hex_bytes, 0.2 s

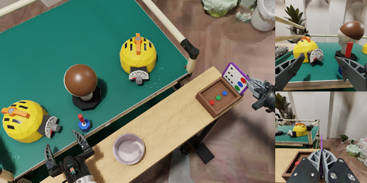R 386 867 464, -57 27 78, 81 1 59, 4. L -249 896 252, -49 12 86, 87 -2 50, 85. Camera 964, 0 90 43, 100 0 0

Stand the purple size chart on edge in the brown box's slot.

7D58008147F97C7804FFF80080080080080080001A
